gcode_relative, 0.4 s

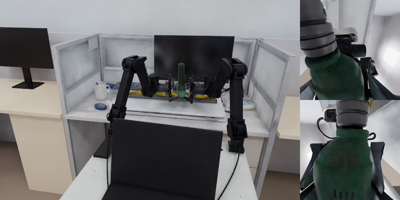R 315 7 130, -2 100 -2, -16 -2 -99, 70. L 336 -6 130, 3 -100 8, 13 8 99, 87. Camera -964 -97 593, 90 20 -39, 22 -98 1

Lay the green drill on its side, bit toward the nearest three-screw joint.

T1 G91 G1 X0.0 Y0.0 Z0.0 A0.0 B0.1 C0.0 S28.2
T2 G91 G1 X0.1 Y0.0 Z-0.6 A0.0 B0.0 C0.0 S87.5
